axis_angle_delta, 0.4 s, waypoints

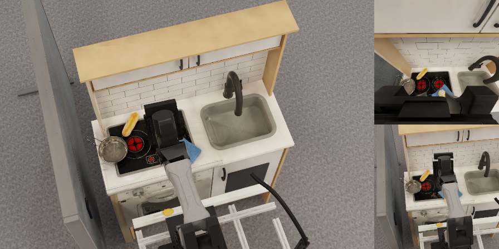R 333 -4 202, 81 -5 -58, -5 -100 2, 52. Camera -424 135 1727, 44 -13 -89, -27 -96 0

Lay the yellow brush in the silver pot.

position: -2.7 -2.3 -12.5; rotation: 0.03 -0.16 -0.99 12.3; gripper: 5.3
